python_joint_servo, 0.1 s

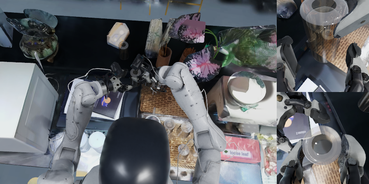R joints -17 -71 46 -76 -23 -26 66, 563 24 319, 31 75 -58, 93 -38 0, 55. L joints 55 -80 -80 -93 50 -40 -50, 552 49 280, 53 -80 -26, -83 -55 0, 77. Camera 14 -16 1276, 43 2 -90, 8 -100 2
right.servo_j([-0.303, -1.241, 0.797, -1.324, -0.404, -0.455, 1.157])
right.gripper.move(0.055)
left.servo_j([0.966, -1.388, -1.402, -1.625, 0.873, -0.692, -0.867])
left.gripper.move(0.077)

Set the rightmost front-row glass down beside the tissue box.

right.gripper.move(0.014)
left.servo_j([0.959, -1.401, -1.381, -1.608, 0.895, -0.686, -0.850])
left.gripper.move(0.078)
